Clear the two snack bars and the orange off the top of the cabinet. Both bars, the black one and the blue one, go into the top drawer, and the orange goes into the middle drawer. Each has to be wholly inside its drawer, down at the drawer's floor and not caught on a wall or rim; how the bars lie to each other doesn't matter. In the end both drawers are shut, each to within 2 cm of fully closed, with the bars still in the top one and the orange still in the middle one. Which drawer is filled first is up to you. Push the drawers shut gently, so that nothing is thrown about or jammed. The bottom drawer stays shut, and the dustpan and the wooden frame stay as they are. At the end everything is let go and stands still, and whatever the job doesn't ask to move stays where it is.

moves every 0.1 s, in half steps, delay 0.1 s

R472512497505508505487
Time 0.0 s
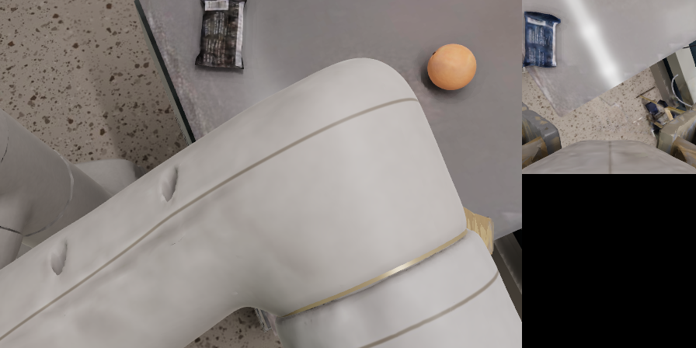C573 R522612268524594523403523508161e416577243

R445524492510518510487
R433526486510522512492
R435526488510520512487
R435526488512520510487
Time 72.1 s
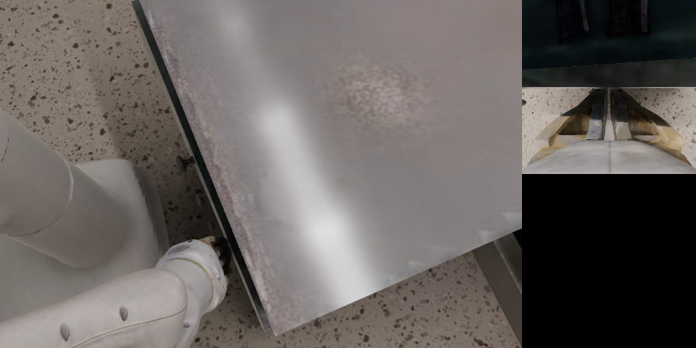C573 R483701279525585547464463585000e398577243

R515496507
R513496504
R511496504
R511494506
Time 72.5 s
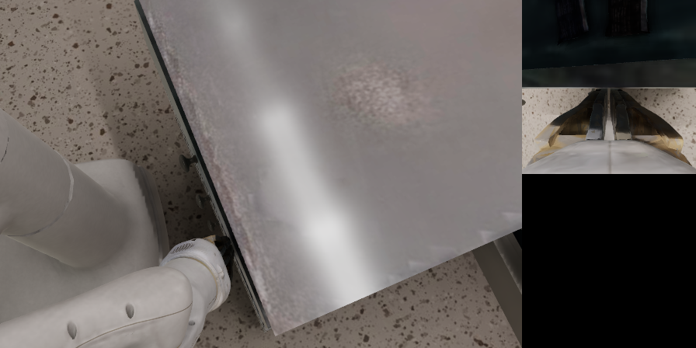C573 R484702279524585547464463586000e399577243

R511494506
R511494504
R511494504
R511494506
R511494506
R511494506
R511494506
R511494506
R511494506
R511494506
R511494506
R481474491503500496514
R451454477500498498507
R451442467497500508528
R470436474494496511524
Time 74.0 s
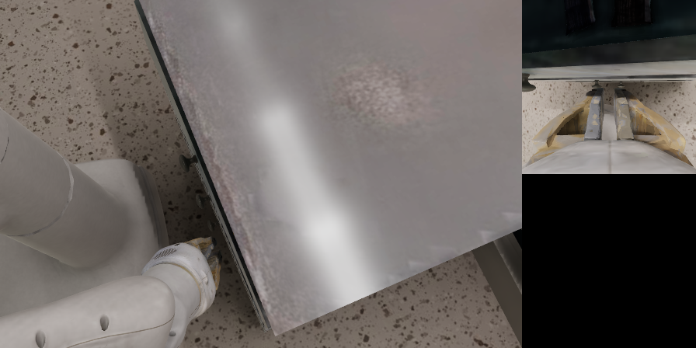C573 R478696277523585548463462585012e392576246

R486430479492494511540
R487428481492494513530
R496456489497496506517
R505484497
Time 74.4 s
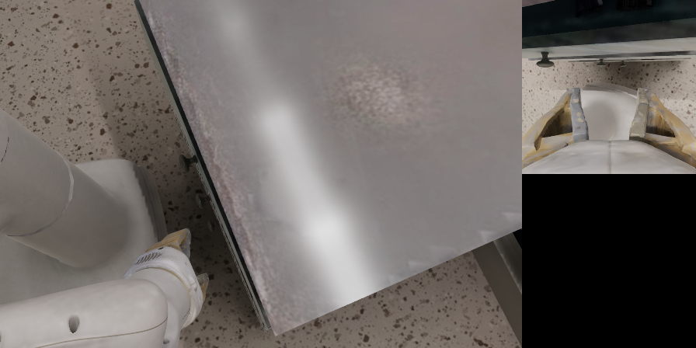C573 R473684273513589545464462585056e384575250

hold
hold
hold
hold
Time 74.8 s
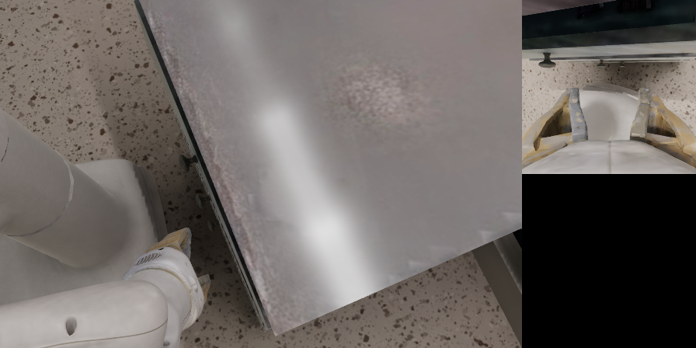C573 R474682272513588545463462585059e384574250

hold
hold
hold
hold
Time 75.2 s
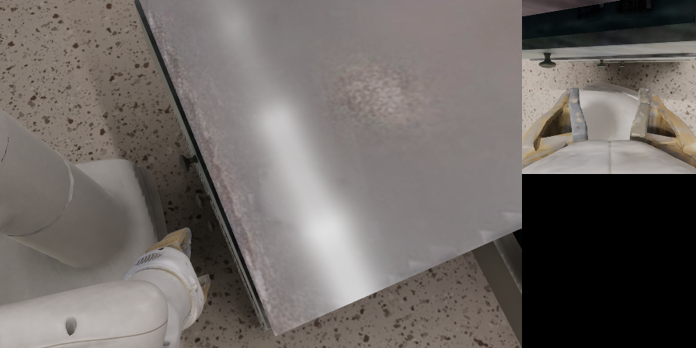C573 R474682272513588545463462585059e384574250

hold
hold
hold
hold
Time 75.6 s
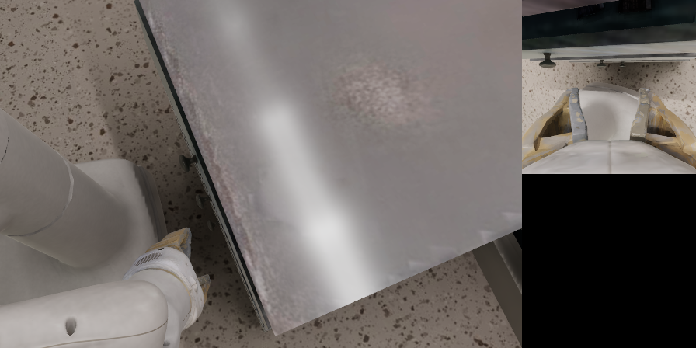C573 R474682272513588545463462585059e384574250

hold
hold
hold
hold
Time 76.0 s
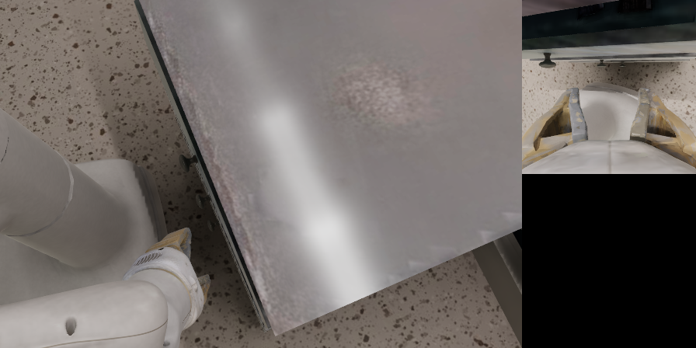C573 R474682272513588545463462585059e384574250

done
